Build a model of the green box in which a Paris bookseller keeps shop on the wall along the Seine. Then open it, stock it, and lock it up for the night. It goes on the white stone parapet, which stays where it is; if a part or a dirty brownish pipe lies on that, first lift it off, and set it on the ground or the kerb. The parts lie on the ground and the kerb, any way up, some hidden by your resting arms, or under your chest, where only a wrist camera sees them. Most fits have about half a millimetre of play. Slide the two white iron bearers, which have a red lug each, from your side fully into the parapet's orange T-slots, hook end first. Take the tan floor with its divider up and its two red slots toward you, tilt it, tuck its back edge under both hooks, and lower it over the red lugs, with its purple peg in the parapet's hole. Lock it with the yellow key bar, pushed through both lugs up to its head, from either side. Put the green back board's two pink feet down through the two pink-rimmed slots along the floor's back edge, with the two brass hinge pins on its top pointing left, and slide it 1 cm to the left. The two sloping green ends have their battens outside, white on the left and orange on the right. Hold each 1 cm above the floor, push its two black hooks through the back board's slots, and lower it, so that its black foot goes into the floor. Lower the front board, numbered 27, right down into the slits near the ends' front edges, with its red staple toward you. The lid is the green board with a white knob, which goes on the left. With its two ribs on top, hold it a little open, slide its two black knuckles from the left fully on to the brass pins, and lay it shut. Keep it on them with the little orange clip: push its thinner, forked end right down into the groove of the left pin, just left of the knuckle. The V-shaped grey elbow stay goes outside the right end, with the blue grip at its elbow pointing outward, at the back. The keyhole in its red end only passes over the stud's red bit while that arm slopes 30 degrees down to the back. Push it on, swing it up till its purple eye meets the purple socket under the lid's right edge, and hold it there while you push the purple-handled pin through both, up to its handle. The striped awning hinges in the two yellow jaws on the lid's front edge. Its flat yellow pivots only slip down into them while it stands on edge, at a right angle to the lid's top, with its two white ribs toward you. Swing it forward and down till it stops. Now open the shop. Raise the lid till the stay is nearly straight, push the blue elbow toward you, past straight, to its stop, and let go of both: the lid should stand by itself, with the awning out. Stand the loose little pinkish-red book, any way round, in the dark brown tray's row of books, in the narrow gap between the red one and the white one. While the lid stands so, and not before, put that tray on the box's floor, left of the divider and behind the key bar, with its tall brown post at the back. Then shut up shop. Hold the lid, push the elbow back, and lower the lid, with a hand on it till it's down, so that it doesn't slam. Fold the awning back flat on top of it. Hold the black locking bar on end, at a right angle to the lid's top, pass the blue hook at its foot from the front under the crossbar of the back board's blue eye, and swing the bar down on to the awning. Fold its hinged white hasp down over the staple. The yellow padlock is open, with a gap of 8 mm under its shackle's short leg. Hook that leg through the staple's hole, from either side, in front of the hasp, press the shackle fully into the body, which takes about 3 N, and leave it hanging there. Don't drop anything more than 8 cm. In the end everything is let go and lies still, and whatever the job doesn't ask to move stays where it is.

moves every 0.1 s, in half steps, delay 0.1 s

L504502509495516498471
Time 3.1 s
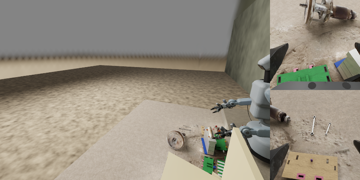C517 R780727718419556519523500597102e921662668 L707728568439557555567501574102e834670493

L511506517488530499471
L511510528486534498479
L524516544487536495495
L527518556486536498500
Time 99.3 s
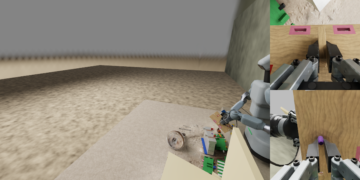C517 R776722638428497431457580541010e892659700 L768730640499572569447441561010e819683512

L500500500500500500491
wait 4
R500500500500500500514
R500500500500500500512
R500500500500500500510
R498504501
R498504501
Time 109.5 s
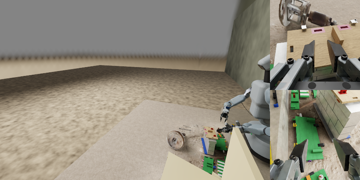C517 R805750677448559438418486556044e907644703 L744739611421542545549499587020e795670495

R557538479515486486500 L484474448504524507500
R556538482515486486500 L477476453505524506500
R553536481514486487500 L475482454505522506500
R554538478515484486500 L468482458506522508500
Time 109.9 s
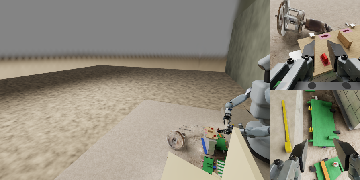C517 R816758673461571441412490546044e909642703 L741734602428536560564499577020e788655482

R556540477516484483500 L461488452504524509500e482440467
R545530478514486487500 L463494456502520508500e490452474
R546530480514484484500 L464496449502522508500
R555536480519482480500 L466494443505530511500
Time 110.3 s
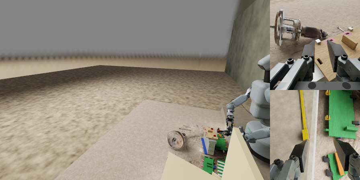C517 R827766670476582447406495535044e909642703 L735731594439529573576499564020e784644476

R530522483513488489500 L466500454502518508500
R505504487 L480502450502516508500
L500492445507528510500e517484485
L503502420501528511500e575502470
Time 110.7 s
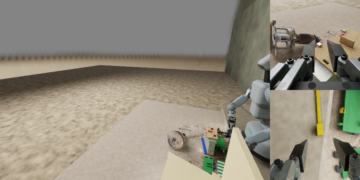C517 R833770668486586452404500528044e908643703 L732728586452521585587501549020e783639473

L511498421503520510500
L517496430504516507500
L513498436500506504500e599528494
L509496454500500504500e572516498
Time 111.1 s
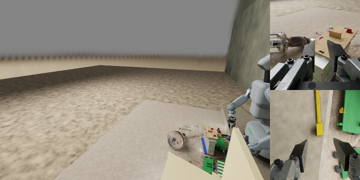C517 R832770668485586452404499528044e908643703 L737728573467516593594505533020e801643469

L516496468501502502500
L514498473
L508498480e537510502
L511498486500500500500e541514507
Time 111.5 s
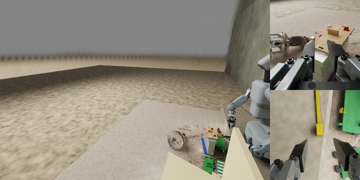C517 R832770668485586452404499528044e908643703 L740727567468516593595506531020e810645469

L507498488501502502500
L505496487
L506498486e533514508
L509500487e544520512
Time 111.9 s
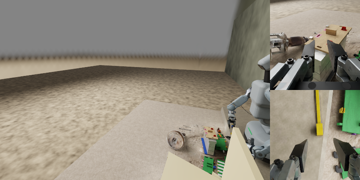C517 R832770668485586452404499528044e908643703 L742726565469515594595507530020e816646470

L502500490
L496500495
L499500498
hold
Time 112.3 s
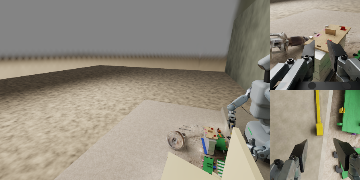C517 R832770668485586452404499528044e908643703 L743726564469515594595507530020e821648471

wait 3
R497522488500500500488
R492538479500500500488
R494542474497500499491
R494534483
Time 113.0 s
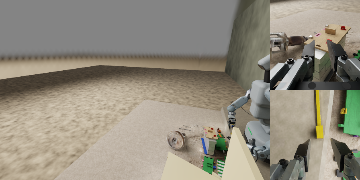C517 R831776664485586452404499528033e907648700 L743726564469515594595507531020e821648471

R497522490
R499516489
R498516492
R497516490
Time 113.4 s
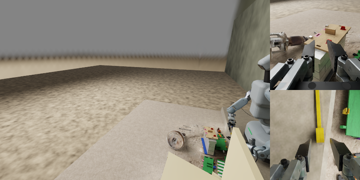C517 R831779663486586452404500528032e906651698 L743726564469515594595507530020e821648471

R499512494
R498510492
R498512492
R497514490
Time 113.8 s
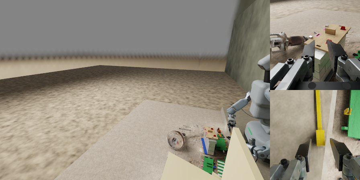C517 R830782661486586452404500528032e905653697 L743726564469515594595507530020e821648471

R499514494
R498506496
hold
hold
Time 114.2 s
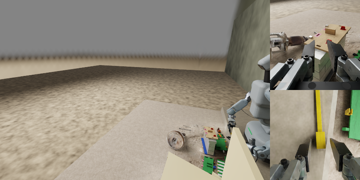C517 R830784661486586452404500528032e905655696 L743726564469515594595507530020e821648471

hold
R499500498500500500467
R501500497500500500467
R501500497500500500479
R499500498500500500487
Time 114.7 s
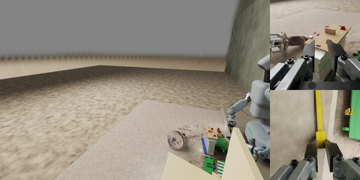C517 R830784661486586452404500528014e905655696 L743726564469515594595507530020e821648471

R499500498500500500487
R501500497500500500487
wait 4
R502474499
R502446499
R482430518
R466430530502500499490
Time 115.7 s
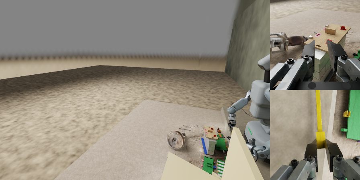C517 R830777661486586452404500528014e906651699 L743726564469515594595507530020e821648471

R451444542
R443454543501502502490
R445462542
R444466545503502501490
